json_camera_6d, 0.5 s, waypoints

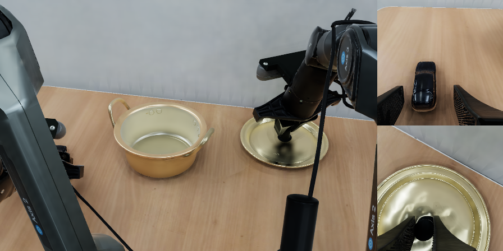R 183 0 894, -13 50 85, 94 -20 26, 22. L -245 66 839, 13 -3 99, 99 7 -13, 59. Camera 590, 0 -79 -62
{"right": {"position": [0.183, 0.000, 0.894], "rotation": [-0.301, -0.842, 0.448, 0.944, -0.198, 0.262], "gripper": 0.022}, "left": {"position": [-0.245, 0.066, 0.839], "rotation": [0.068, -0.997, -0.038, 0.989, 0.073, -0.130], "gripper": 0.059}}

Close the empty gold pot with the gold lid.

{"right": {"position": [0.183, -0.047, 0.857], "rotation": [-0.299, -0.844, 0.445, 0.944, -0.194, 0.266], "gripper": 0.000}, "left": {"position": [-0.245, 0.039, 0.793], "rotation": [0.066, -0.997, -0.041, 0.988, 0.071, -0.134], "gripper": 0.085}}
